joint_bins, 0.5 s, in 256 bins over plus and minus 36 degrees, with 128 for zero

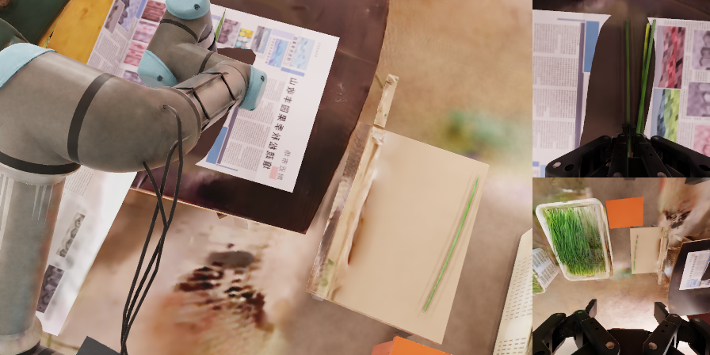R joints 46 -126 111 -95 -69 -42, 380 -329 598, 47 4 -88, -2 100 3, 88. L joints 95 -37 90 -143 -91 -9, 661 463 34, 0 0 -100, -24 97 0, 6. Camera 163 53 1363, 25 13 -96, 46 -89 0

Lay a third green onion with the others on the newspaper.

128 128 128 128 128 128 255 127 128 128 128 128 127 16
